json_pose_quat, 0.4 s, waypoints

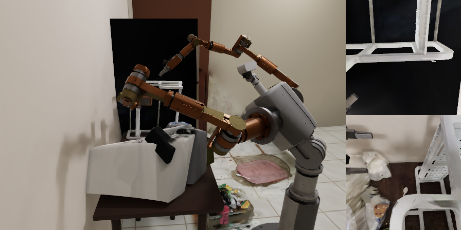R 904 38 476, 57 49 -66, 60 -80 -8, 84. L 944 193 346, 59 -79 -15, 80 59 4, 84. Base. Camera -106 1273 779, 56 -75 -34, -80 -60 0
{"right": {"position": [0.904, 0.038, 0.476], "rotation": [0.163, -0.870, -0.274, -0.377], "gripper": 0.084}, "left": {"position": [0.944, 0.193, 0.346], "rotation": [0.591, 0.353, 0.670, -0.280], "gripper": 0.084}, "base": [0.000, 0.000, 0.000]}

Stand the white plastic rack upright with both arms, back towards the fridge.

{"right": {"position": [0.903, 0.039, 0.476], "rotation": [0.163, -0.869, -0.275, -0.377]}, "left": {"rotation": [0.589, 0.353, 0.670, -0.282]}, "base": [0.018, -0.008, -0.003]}
